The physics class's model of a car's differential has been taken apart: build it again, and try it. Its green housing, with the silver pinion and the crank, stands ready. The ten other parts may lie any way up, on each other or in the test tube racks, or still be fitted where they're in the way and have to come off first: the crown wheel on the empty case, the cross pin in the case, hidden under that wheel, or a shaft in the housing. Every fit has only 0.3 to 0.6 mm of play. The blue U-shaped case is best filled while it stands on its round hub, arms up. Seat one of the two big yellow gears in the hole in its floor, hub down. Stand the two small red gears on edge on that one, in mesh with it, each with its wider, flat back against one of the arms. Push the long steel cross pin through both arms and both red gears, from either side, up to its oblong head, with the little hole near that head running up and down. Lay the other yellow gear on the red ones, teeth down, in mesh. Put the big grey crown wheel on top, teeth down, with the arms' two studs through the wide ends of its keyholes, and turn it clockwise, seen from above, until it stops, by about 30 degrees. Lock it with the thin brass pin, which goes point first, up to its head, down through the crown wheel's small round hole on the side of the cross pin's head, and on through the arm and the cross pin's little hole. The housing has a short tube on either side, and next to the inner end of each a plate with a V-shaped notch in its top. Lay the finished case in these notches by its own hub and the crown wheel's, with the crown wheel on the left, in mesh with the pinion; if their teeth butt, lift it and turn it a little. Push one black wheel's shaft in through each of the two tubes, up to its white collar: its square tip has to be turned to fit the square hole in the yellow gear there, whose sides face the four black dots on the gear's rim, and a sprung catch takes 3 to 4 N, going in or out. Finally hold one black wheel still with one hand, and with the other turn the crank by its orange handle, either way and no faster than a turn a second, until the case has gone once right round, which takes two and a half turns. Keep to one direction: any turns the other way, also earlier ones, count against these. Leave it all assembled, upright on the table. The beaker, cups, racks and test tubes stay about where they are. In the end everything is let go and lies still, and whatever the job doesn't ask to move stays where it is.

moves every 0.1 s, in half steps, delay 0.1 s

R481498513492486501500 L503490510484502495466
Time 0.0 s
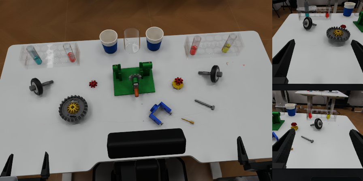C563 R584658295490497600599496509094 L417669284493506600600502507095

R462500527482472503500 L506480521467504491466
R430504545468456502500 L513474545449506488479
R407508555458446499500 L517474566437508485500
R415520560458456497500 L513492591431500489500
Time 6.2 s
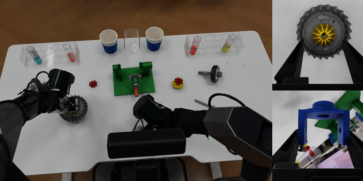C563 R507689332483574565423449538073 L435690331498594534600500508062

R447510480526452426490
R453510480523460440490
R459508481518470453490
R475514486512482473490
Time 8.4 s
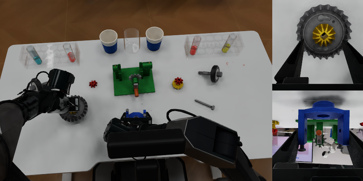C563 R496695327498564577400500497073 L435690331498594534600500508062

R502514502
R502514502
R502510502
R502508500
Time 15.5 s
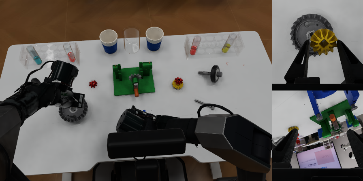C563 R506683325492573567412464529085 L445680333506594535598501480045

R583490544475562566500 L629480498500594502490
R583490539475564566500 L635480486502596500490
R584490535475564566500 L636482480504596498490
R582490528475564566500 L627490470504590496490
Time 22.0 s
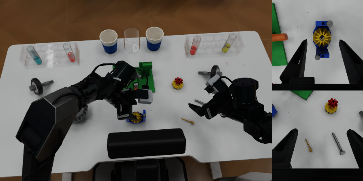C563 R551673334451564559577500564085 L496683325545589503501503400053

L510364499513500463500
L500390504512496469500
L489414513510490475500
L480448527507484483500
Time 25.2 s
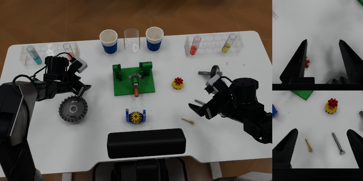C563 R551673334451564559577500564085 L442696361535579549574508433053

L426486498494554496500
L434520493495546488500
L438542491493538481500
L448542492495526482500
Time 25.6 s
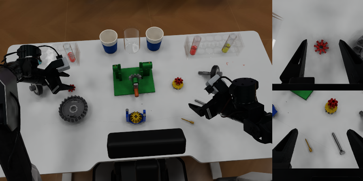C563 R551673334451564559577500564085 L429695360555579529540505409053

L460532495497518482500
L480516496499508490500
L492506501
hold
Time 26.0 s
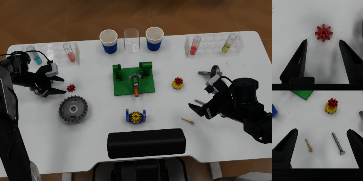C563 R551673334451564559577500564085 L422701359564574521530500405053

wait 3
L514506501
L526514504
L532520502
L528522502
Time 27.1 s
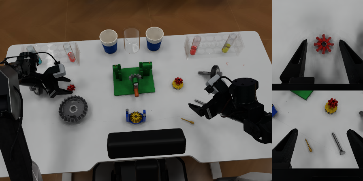C563 R551673334451564559577500564085 L428704360565573521531501405053

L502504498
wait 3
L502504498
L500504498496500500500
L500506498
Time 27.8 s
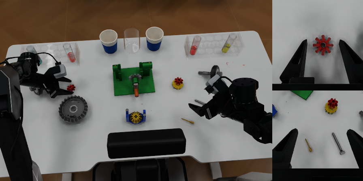C563 R551673334451564559577500564085 L428705360565573521530500405053

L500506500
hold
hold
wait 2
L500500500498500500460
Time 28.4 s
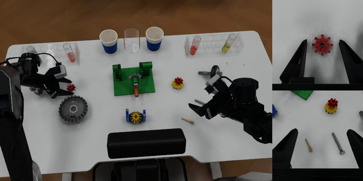C563 R551673334451564559577500564085 L428706360565574520530499405053

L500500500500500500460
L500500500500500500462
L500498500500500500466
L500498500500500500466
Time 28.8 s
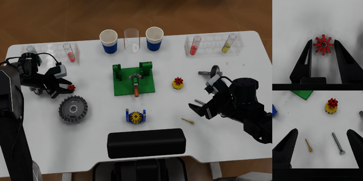C563 R551673334451564559577500564085 L428706360565574520530499405035

L500500500500500500466
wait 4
L500480500
L500462500
L516452501492490497490
L532452502482478495490
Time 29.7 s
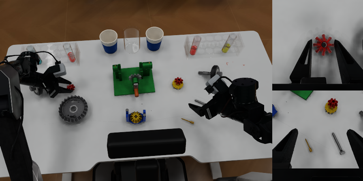C563 R551673334451564559577500564085 L429702359565574519532496406035

L559454494469464492490
L575454490457454489490
L592454481449448486490
L598460477443442484490
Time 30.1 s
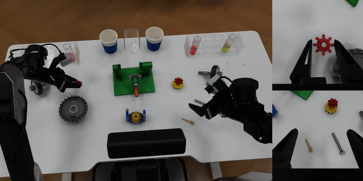C563 R551673334451564559577500564085 L440694358565574518559467426035

L599462469443440484490
L597464465443440484490
L595462459441440481490
L594464457441442481490
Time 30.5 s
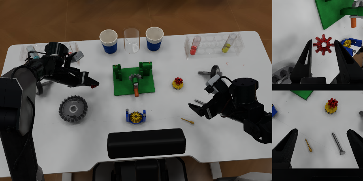C563 R551673334451564559577500564085 L459687352566573516575436484035

L588466451441442483490
L586468448439442483490
L583472444439444483490
L581476442437446483490
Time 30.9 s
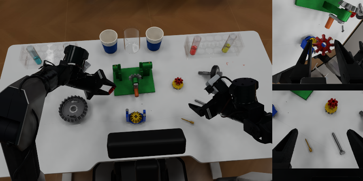C563 R551673334451564559577500564085 L477680343569571513558435550035

L575486440437448485490
L569492441439450487490
L556506450448460492490
L545516459458470495490
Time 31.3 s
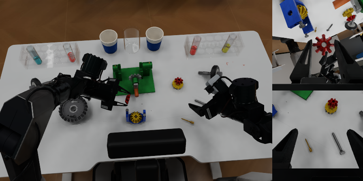C563 R551673334451564559577500564085 L491678333572569508522466591035

L539534467458472497490
L539550469458474499490
L528558478470482502490
L515558485484492503490
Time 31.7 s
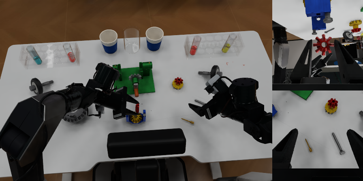C563 R551673334451564559577500564085 L499685326572569503501494600035

L506546494492496501490
L502540498
L502522500
L500508498
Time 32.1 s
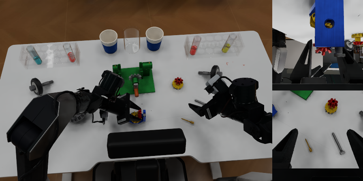C563 R551673334451564559577500564085 L500694325572570501498500600035

hold
hold
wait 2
L502498504500498496490
L504498506498498494490
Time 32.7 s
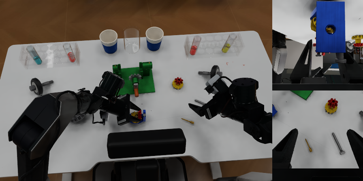C563 R551673334451564559577500564085 L501694325572570501498500600035

L500500504
L500500504
hold
hold
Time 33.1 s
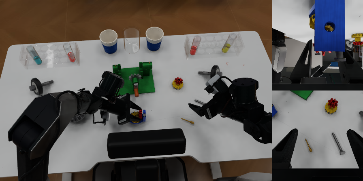C563 R551673334451564559577500564085 L501694325573568501498500600035

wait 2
L500506500
L502508500498498500490
L502510500
L502510498498498502490
L504512498
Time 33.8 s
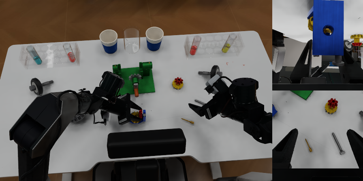C563 R551673334451564559577500564085 L501695326573568502496501600035

L506512498
L506510498
L504508498
L502506498
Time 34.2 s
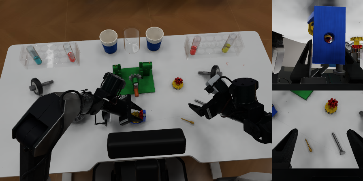C563 R551673334451564559577500564085 L502697326573568502496502600035

L502506498
L502504498
hold
hold
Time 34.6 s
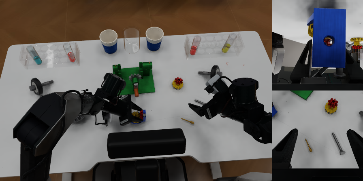C563 R551673334451564559577500564085 L502697326573568502496502600035

hold
L502500498504502500490
L500500496508502501490
L500500496510502501490
L500500496512502501490
L500500496506500500490
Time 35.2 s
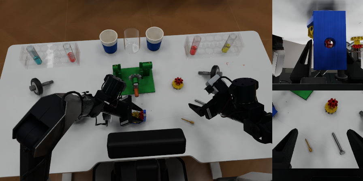C563 R551673334451564559577500564085 L502698326573568505496497600035

hold
hold
hold
L500500498500502500514
L500500498500502500507
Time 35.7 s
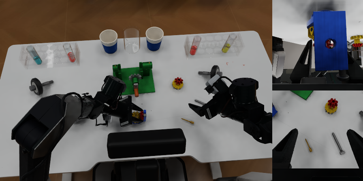C563 R551673334451564559577500564085 L502698326573568506496495600036

hold
hold
hold
hold
R499508512503494486464 L486486499
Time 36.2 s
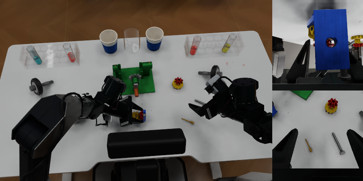C563 R551673334451564559577500564085 L503698326573568506497495600042

R498514524506488470464 L472474498
R493524538508480452478 L463448505516504499500
R488530545509472438500 L461432509528508498500
R482536551508464428500 L461422507538512499500
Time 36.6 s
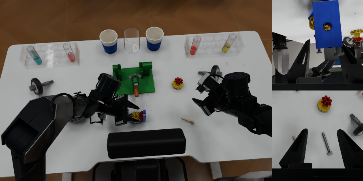C563 R552677340464572560568476570050 L498691325573568508501488599042

R480540551506458424500 L459422507544514501500
R476538546502456422500 L453434506552520506500
R475536542500454422500 L445446510557524510500
R469532538498452424500 L431462511567528519500
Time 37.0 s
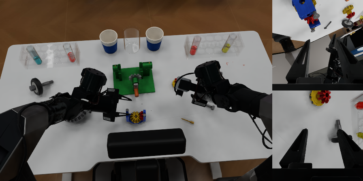C563 R551683349488581557529448580050 L491678326574565518514459590042

R467530536498452426500 L423470512574532526500
R464528529494450425500 L421480508574532532500
R464526525492450423500 L421488508571532538500
R460522523492452425500 L421494504569534543500
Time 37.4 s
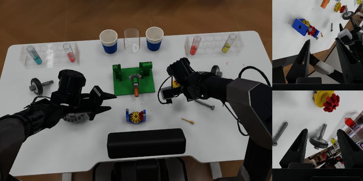C563 R546689357519580557462453580050 L475672328567565536549425545042

R458520519491454429500 L419498504567534545500
R459518513491462439500 L422500500562534549500
R463514507492468449500 L422504496560532555500
R471510506495476465500 L426504492556534556500
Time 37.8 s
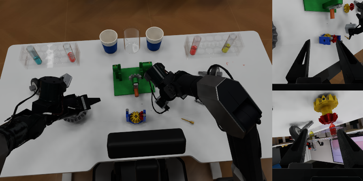C563 R540692360539569561425486564050 L460672328555566551580440490042

R480506502496486478500 L427504488552532556500
R490502501499494488500 L439504489542526549500
R492500499 L449504490533520543500
R494500498 L464502493522514530500
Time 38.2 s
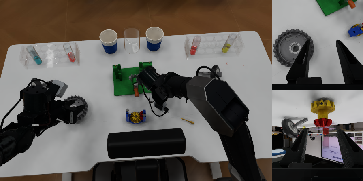C563 R537693361544564563419498558050 L447673326543565562588485455042

R494500498 L474502494513508519500
R494500498 L486500497507502511500
R496500500 L492500499
hold
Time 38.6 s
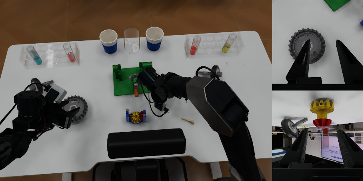C563 R537693361544564563418498558050 L443674326539565565586500449042

hold
hold
R503508508498498500500
R509518517
R515522519
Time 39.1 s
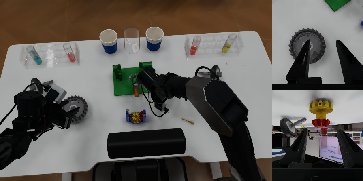C563 R536693362543564564417499556050 L443674325539565566586500449042

R523526518
R519520514
R513514509
R510508505
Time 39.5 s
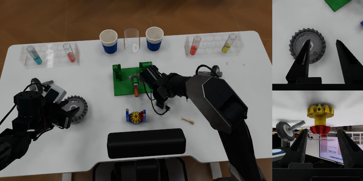C563 R538697365543564564417499556050 L443674326539564566586500449042

R508504503
R506502502
R506502502
R506502500
R506504500
hold
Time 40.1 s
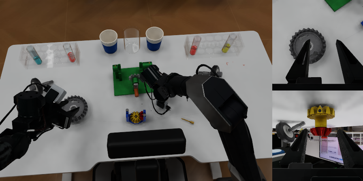C563 R539697365543564564417499556050 L443674326539564566586500449042

hold
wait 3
R502500498
R502500498498500500500
R502500498
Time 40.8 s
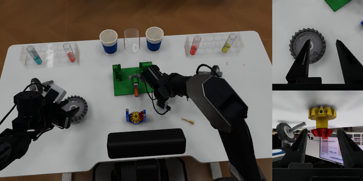C563 R539698365543565563418499557050 L443674326539564566586500449042

R502500498500502502500
hold
hold
hold
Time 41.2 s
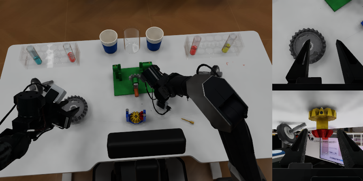C563 R540698365543565563418499557050 L443674326539564566586500449042

hold
R502500500500500500460
R502500500500500500460
R500500500500500500464
R500500500500500500465
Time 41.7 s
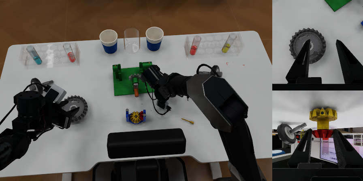C563 R540698365543565563418499557035 L443674326539564566586500449042

R500498500500500500465
R500500500500500500465
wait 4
R500480500
R500460500
R484456495500504520490
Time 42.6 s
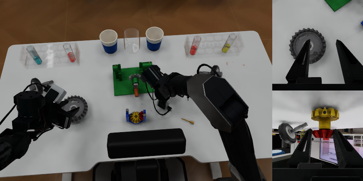C563 R540697364544566562418501557035 L443674326539564566586500449042

R469462490503508538490
R448472474497514560490
R431482463492518576490
R418476450486522583490
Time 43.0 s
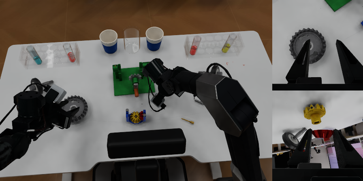C563 R533692361524579556428476565035 L443674326539564566586500449042

R408472439477524587490
R405464429467524584490
R408458423462524581490
R412452417454522575490
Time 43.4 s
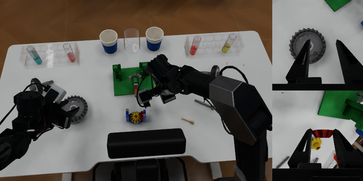C563 R515687348479590537466457584035 L443674326539564566586500449042

R418452413447518568490
R433468429452512550490
R448484442457508535490
R457514455462506521490
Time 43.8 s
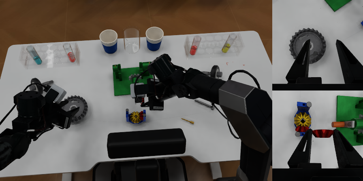C563 R500679332443581511493483598035 L443674326539564566586500449042

R463536463465502513490
R472556472471500506490
R479562482482502503490
R487554489492500501490
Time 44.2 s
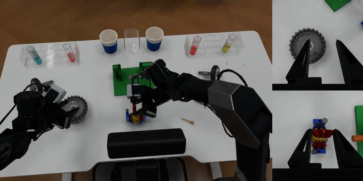C563 R494684327435576496497503600035 L443674326539564566586500449042

R493546491
R494526494
R496508494
R494498496
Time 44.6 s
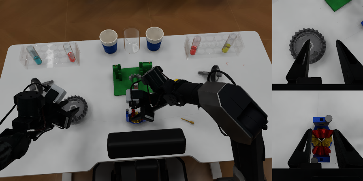C563 R493693326435576493498507600035 L443674326539564566586500449042

R494498496
R494498496
R496498496
R496498498
hold
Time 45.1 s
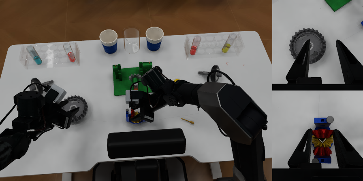C563 R492693325435576493497507600035 L443674326539564566586500449042

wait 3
R498504500
R496508500
R496510500498500500490
R496514500
R494514500
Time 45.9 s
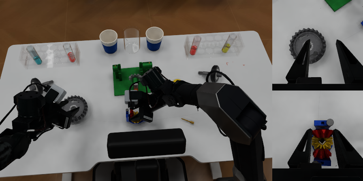C563 R491693325434575493497506600035 L443674326539564566586500449042

R494514500498502500490
R494514500
R496516500
R498514498
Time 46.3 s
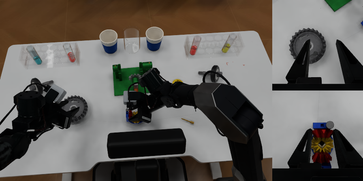C563 R490695326434575493497507600035 L443674326539564566586500449042

R500510500
R500508500
R498506500
R500506500
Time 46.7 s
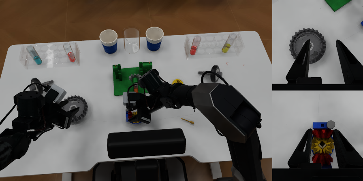C563 R490697325434575493497507600035 L443674326539564566586500449042

R500504500
R500504500
R500504500
hold
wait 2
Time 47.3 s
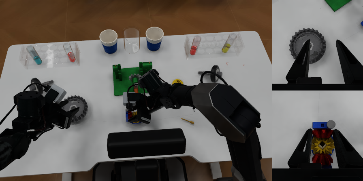C563 R489697325434575492497508600035 L443674326539564566586500449042

hold
hold
R500500500500500500514
R500500500500500500507
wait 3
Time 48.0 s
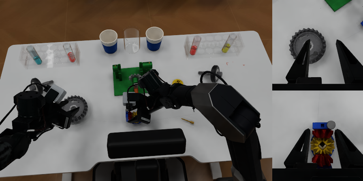C563 R489697325434575493497507600042 L443674326539564566586500449042

hold
R514486501
R526470502
R526446504504500504500
R521430508507502509500
